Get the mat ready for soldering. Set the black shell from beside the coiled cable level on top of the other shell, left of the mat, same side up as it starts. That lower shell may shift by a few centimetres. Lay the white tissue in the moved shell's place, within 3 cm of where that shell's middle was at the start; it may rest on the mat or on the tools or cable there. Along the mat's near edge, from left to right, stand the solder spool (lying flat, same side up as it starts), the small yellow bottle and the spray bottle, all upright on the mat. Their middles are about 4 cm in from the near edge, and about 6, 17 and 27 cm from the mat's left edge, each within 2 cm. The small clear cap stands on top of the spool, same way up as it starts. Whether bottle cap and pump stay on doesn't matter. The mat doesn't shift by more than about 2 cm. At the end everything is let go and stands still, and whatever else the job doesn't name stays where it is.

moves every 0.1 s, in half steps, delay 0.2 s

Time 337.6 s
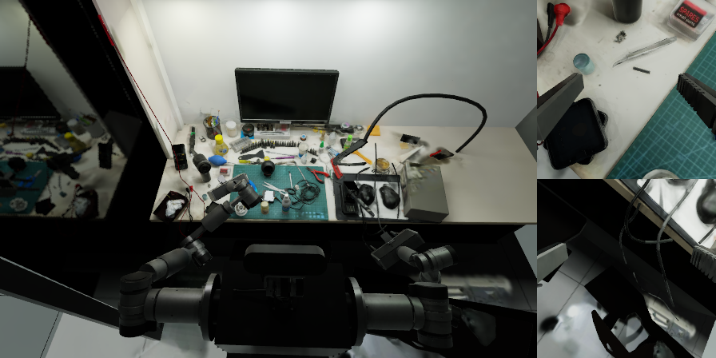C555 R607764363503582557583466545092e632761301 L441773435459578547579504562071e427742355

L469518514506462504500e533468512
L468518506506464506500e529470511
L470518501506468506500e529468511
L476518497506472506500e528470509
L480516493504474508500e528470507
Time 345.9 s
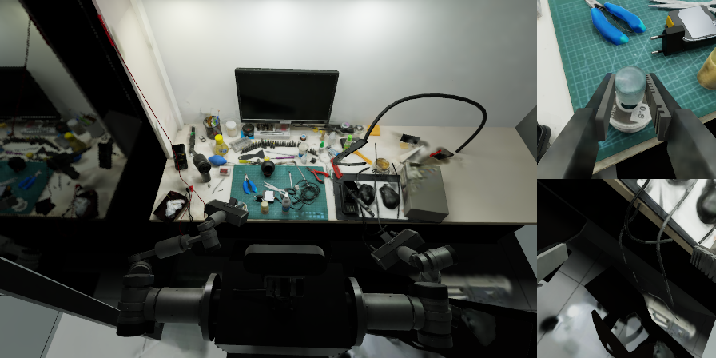C555 R607764363503582557583466545092e632761301 L466779417530568567591500459022e380749342

L500504500
L500508500
L500508500e521530475
L500508500e526538469
L502510498
L500508500
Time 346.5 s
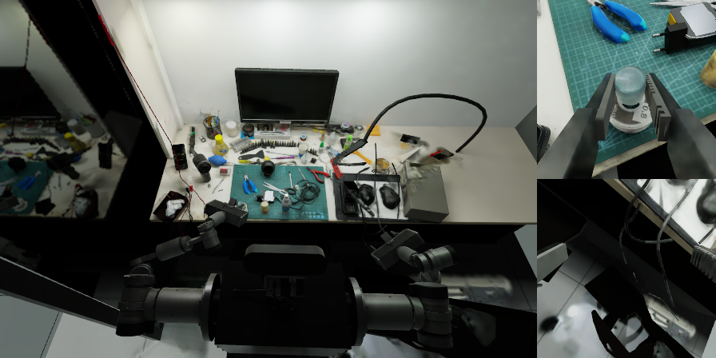C555 R607764363503582557583466545092e632761301 L465780417530568567591501459022e381751339

L500506500e523526475
L500504500e531532470
L504508496
L502506498
L500504500
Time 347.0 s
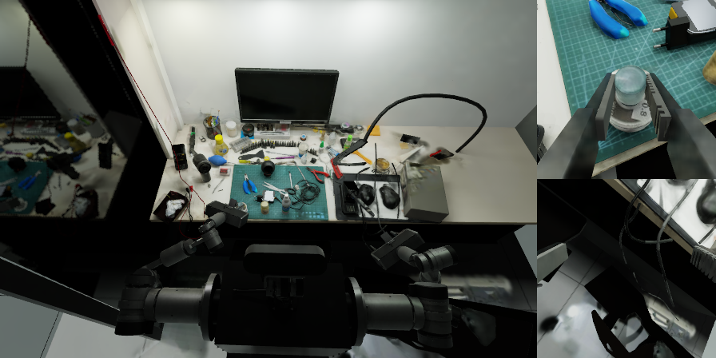C555 R607764363503582557583466545092e632761301 L466782417530568567591500459022e386757333

L500504500e519516481
L500504500e523520479
L502506498
L500506500
L500506500
